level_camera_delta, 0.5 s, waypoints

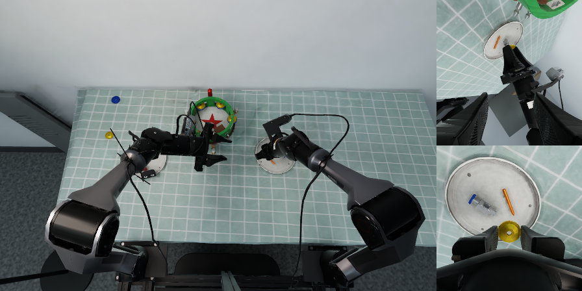R 182 791 317, -8 95 30, -92 5 -39, 31. L 18 676 274, 84 52 13, 26 -60 75, 49. Camera 851, 0 92 39, 100 0 0

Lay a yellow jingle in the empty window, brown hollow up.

R457439472539502543469 L500500500500500500501
